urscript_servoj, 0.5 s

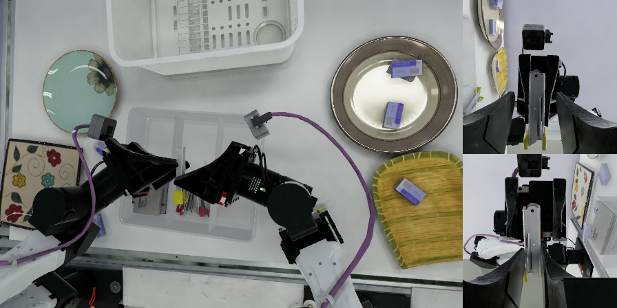R joints 26 91 29 61 -41 90, 269 -15 187, 38 93 -1, -1 0 -100, 17. L joints -32 91 28 61 23 -90, 291 8 183, 57 -82 -3, 3 -1 100, 47. Camera 298 -197 707, 2 20 -98, 1 -98 -20
servoj([0.4621, 1.5927, 0.5079, 1.0683, -0.7075, 1.5663]) # right
rq_move(209) # right
servoj([-0.5594, 1.5844, 0.4861, 1.0672, 0.4091, -1.5708]) # left
rq_move(129) # left

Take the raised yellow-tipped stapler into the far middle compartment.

servoj([0.4621, 1.5927, 0.5079, 1.0659, -0.7075, 1.5663]) # right
rq_move(249) # right
servoj([-0.5594, 1.5844, 0.4873, 1.0672, 0.3991, -1.5708]) # left
rq_move(248) # left
